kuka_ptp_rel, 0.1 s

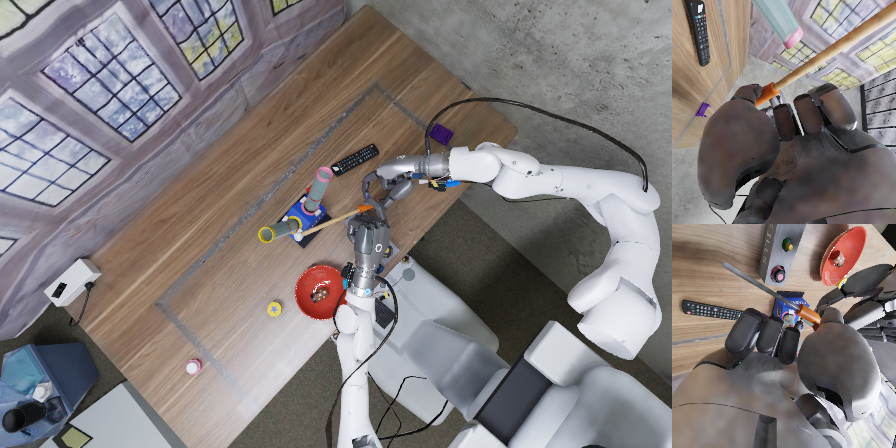R joints -62 -67 5 -135 22 -37 31, 464 -146 240, -14 69 -71, -91 18 36, 35, tips -50 -138 237, -46 -184 236, -17 -140 135, 2 -140 134, 18 -144 125. L joints 51 33 43 -116 104 1 17, 473 -121 238, 83 -37 -41, 21 -48 85, 15, tips -56 152 225, -56 177 225, -28 144 137, -6 147 132, 11 152 128. Camera 395 82 1123, 11 -13 -98, -74 -68 0

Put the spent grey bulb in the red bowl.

R: PTP_REL {A1 2.46, A2 -0.19, A3 -2.43, A4 2.24, A5 0.08, A6 0.93, A7 0.92}
R: GRIP(47.0)
R: SET_thumb({thumb_x -1.0, thumb_y 2.0, thumb_z 0.3})
R: SET_index({index_x -0.9, index_y -2.5, index_z 0.4})
L: GRIP(0.0)
